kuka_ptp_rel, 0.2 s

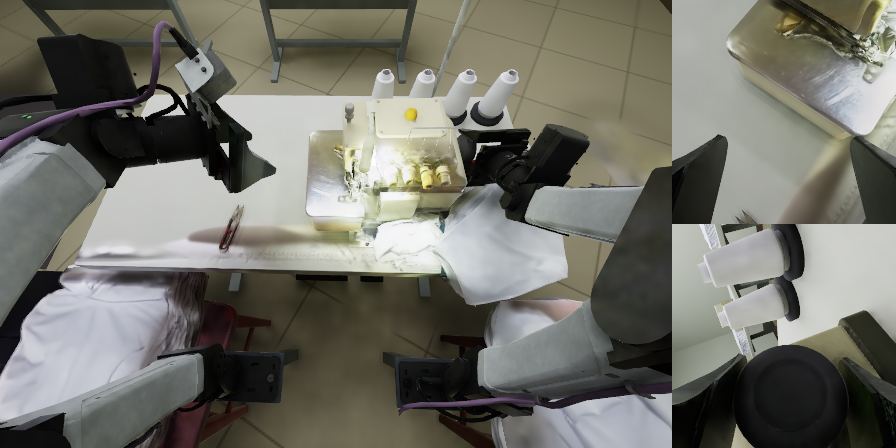R joints -19 106 48 29 -24 81, 469 -263 91, 89 13 -43, -44 -1 -90, 65. L joints 10 80 65 -33 55 40, 353 146 211, 52 -74 -43, -81 -59 3, 86. Camera 68 -3 554, 41 3 -91, 3 -100 -2

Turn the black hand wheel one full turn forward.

R: PTP_REL {A1 0.43, A2 -0.45, A3 5.25, A4 -12.27, A5 1.51, A6 -1.59}
R: GRIP(23.7)
L: GRIP(86.7)
